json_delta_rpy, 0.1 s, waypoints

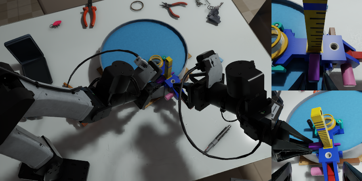R 256 -50 147, 53 72 -45, 69 -67 -27, 62. L 279 35 82, 59 -62 -52, -72 -69 1, 20. Camera -88 -1 737, 46 12 -88, 13 -99 -7

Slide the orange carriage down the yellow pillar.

{"right": {"position": {"x": 4.2, "y": 3.6, "z": 46.8}, "rotation": {"roll": 1.1, "pitch": -3.2, "yaw": 0.0}, "grip": 0.74}, "left": {"position": {"x": -5.6, "y": 12.1, "z": 19.4}, "rotation": {"roll": -1.5, "pitch": -1.4, "yaw": -0.5}, "grip": 0.20}}
